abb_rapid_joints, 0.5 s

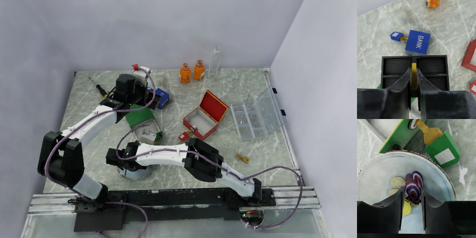R joints 77 136 112 -61 35 97, 179 151 37, 59 -7 -81, -33 -93 -16, 26. L joints -24 90 63 -5 0 1, 421 124 191, 79 -35 -50, -41 -91 -1, 7. Camera -175 -1 952, 52 -2 -85, -3 -100 0
T_ROB_R: MoveAbsJ [76.7,136.4,111.8,-60.6,35.2,97.5], vmax, fine, tool0;
T_ROB_R: g_MoveTo 25.9;
T_ROB_L: MoveAbsJ [-23.9,89.5,63.5,-4.7,0.3,0.9], vmax, fine, tool0;
T_ROB_L: g_MoveTo 7.0;

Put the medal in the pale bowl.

T_ROB_R: MoveAbsJ [76.6,136.2,111.6,-60.4,34.9,97.4], vmax, fine, tool0;
T_ROB_R: g_MoveTo 37.7;
T_ROB_L: g_MoveTo 0.0;
